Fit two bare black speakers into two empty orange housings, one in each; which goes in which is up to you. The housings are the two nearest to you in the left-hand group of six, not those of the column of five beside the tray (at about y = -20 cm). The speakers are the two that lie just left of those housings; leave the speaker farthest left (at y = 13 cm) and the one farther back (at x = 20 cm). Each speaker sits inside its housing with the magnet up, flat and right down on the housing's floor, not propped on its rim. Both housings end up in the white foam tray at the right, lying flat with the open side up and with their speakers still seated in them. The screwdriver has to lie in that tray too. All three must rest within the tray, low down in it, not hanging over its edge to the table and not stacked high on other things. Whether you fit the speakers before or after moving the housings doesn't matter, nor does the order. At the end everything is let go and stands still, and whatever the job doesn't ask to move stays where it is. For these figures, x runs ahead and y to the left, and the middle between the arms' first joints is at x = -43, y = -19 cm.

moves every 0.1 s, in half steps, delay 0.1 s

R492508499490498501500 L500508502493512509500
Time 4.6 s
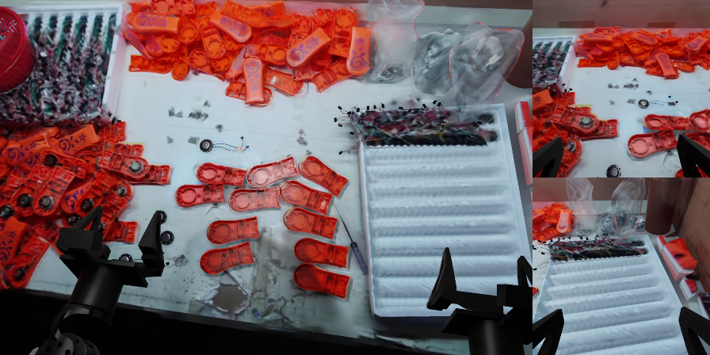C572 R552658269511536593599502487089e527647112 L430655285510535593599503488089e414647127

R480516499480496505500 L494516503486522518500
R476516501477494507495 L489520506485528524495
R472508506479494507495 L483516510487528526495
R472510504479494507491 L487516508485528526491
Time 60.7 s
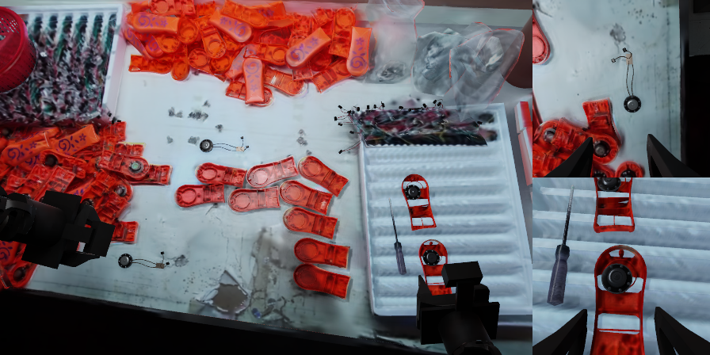C572 R544688264494570571600500509052e587635125 L413668275525597494478499402042e336604191

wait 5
R500486498
R500472498
R500460500
R502454502e521488505
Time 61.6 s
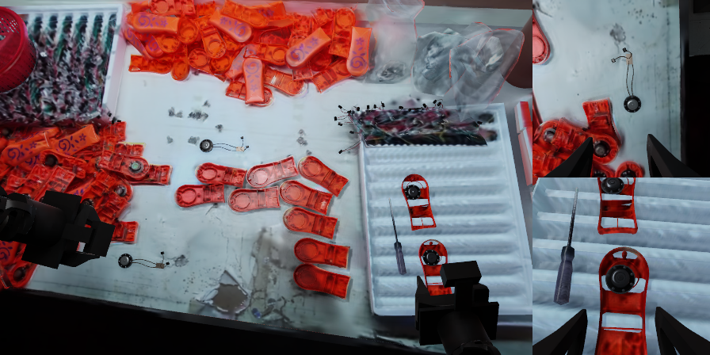C572 R544686264494571570600499510052e588635125 L413668275525597494478499402042e336604191

R499446490e526482499
R498432484
R488424473
R485424464
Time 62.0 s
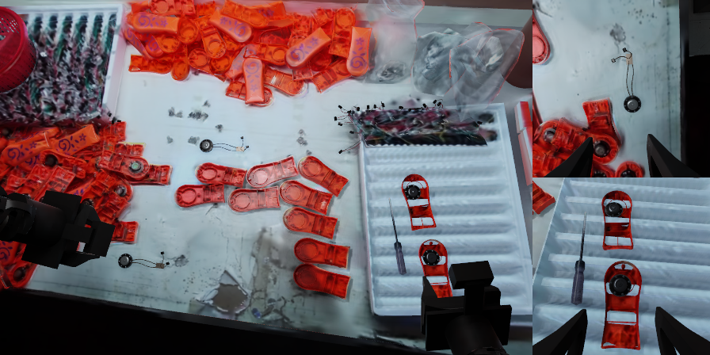C572 R543674262494570571600499509052e591633125 L413668275525597494478499402042e336604191

R488458471e523478487
R494486489e522484501
R506500499
R506496503
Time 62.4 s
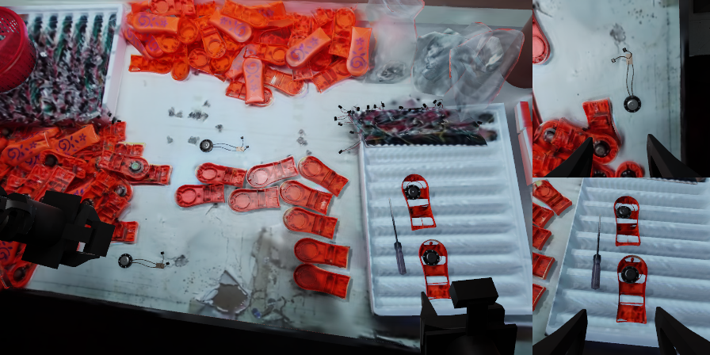C572 R542668257493571570599499510052e594630122 L413668275525597494478499402042e336604191

R502494504
R500494502
R500496502
hold
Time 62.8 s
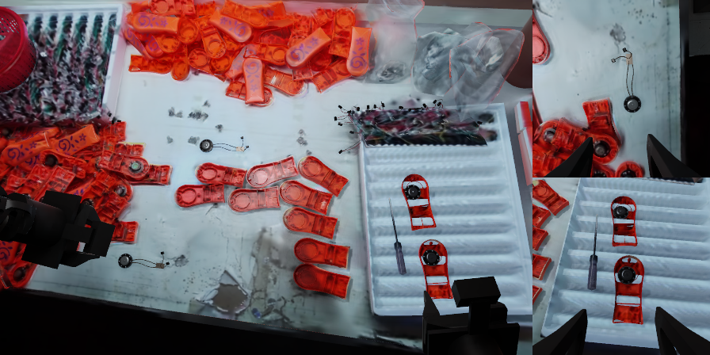C572 R542668257494571570599499510052e594629122 L413668275525597494478499402042e336604191

hold
hold
hold
hold
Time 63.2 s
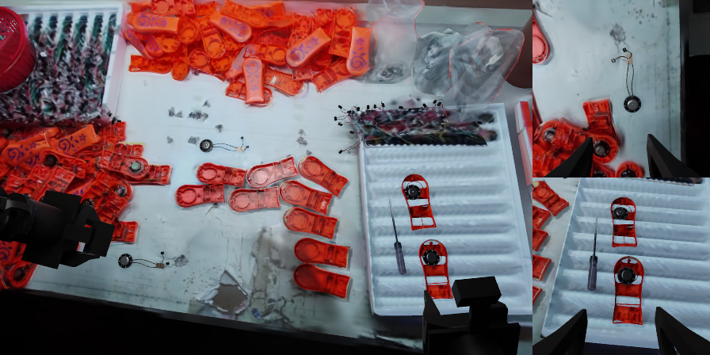C572 R542668257494571570599499510052e594629122 L413668275525597494478499402042e336604191

hold
hold
hold
hold
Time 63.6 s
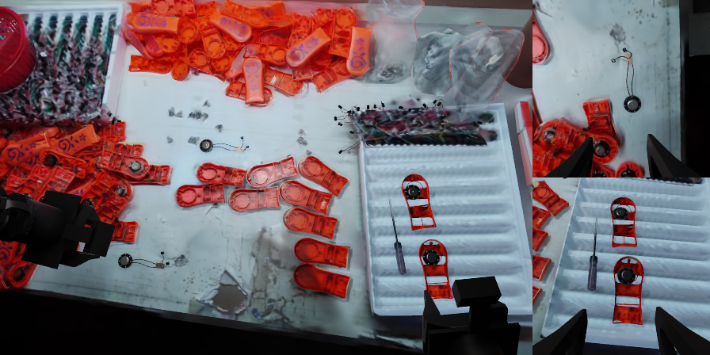C572 R542668257494571570599499510052e594629122 L413668275525597494478499402042e336604191

done
